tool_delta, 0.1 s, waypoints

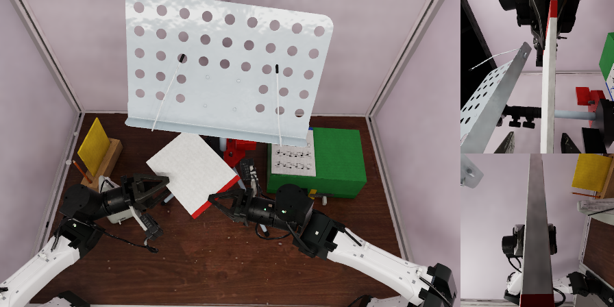R -30 736 337, -95 8 29, 12 98 15, 5. L -140 736 375, 95 -18 27, 14 98 16, 39. Camera 1113, 1 85 53, 100 -1 0

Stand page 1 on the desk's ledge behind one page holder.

R502507501499500500495 L495510506498498501461
